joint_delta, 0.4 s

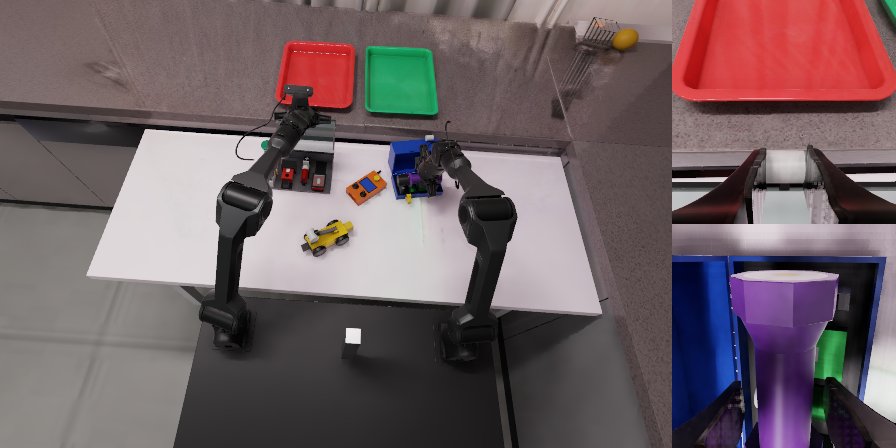R joints 7 125 -91 -1 44 88, 487 -221 52, 30 5 -95, -93 -18 -31, 46. L joints -18 125 -108 25 26 -33, 596 148 192, 81 -3 -59, -3 -100 1, 22. Camera -179 37 995, 46 0 -89, 5 -100 2

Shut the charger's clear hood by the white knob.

R503448466492580480501 L494456552481518517496
